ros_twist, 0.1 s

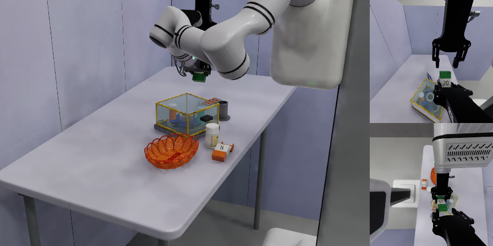R 294 -6 285, 1 5 -100, 100 5 1, 49. L 290 17 210, 5 -84 -54, -100 -5 0, 36. Camera -151 1232 592, 34 -85 -39, -93 -37 1

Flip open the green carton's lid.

right_twist: {linear: {x: 0.000, y: 0.005, z: -0.069}, angular: {x: 0.00, y: 0.00, z: 0.00}}
right_gripper: {position: 0.050}
left_twist: {linear: {x: 0.000, y: 0.000, z: 0.000}, angular: {x: 0.00, y: 0.00, z: 0.00}}
left_gripper: {position: 0.030}
